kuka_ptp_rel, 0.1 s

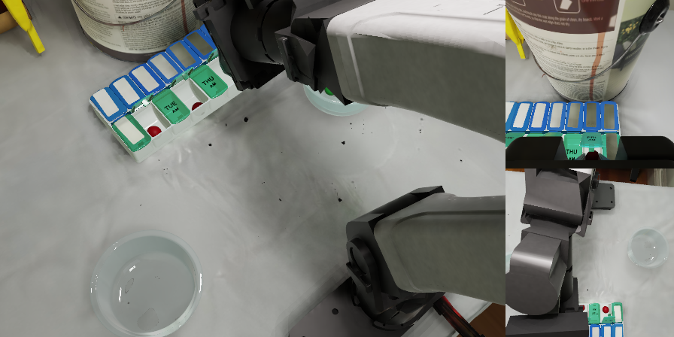R joints -14 66 24 1 -11 -9, 285 -43 55, 76 1 -65, 1 -100 0, 13. Camera -21 186 558, 34 -29 -89, -64 -76 0

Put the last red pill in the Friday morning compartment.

PTP_REL {A1 0.06, A2 0.09, A3 0.03, A4 0.02, A5 0.05, A6 0.04}
GRIP(0.0)
